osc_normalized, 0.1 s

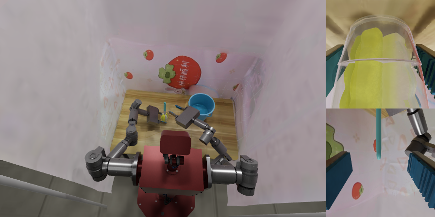R 433 -10 290, 60 73 -33, -77 64 0, 59. L 490 56 28, 10 -79 -61, 99 13 0, 67. Camera -157 31 1303, 51 3 -86, 6 -100 0

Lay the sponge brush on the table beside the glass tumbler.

[-0.005, 0.006, -0.014, -0.002, 0.007, 0.005, -0.58, 0.000, 0.000, 0.000, 0.000, 0.000, 0.000, -0.39]
